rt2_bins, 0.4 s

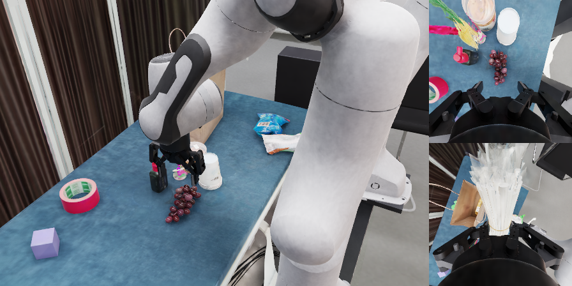R 432 -288 408, -3 -18 -98, -88 -46 11, 43. L 387 118 124, 0 -1 -100, -99 -12 0, 85. Camera -86 735 764, 42 -71 -57, -87 -49 -2

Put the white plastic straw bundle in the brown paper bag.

0 171 137 157 98 105 103 245 128 128 128 128 128 128 0
